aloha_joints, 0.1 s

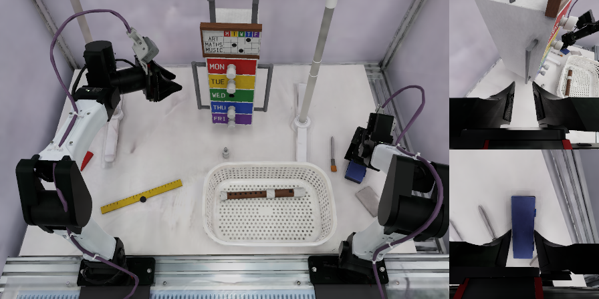R joints -14 90 41 -4 7 10, 328 -406 31, 54 -27 -80, -45 -89 0, 51. L joints -3 93 77 -5 58 18, 433 145 282, 46 -87 -20, -89 -47 0, 38. Camera -175 0 944, 51 2 -86, 0 -100 -2
[-0.055, 1.631, 1.349, -0.083, 1.006, 0.313, 0.43, -0.249, 1.565, 0.715, -0.075, 0.126, 0.173, 0.58]

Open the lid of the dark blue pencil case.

[-0.055, 1.631, 1.349, -0.083, 1.006, 0.313, 0.43, -0.249, 1.564, 0.715, -0.075, 0.126, 0.173, 0.12]
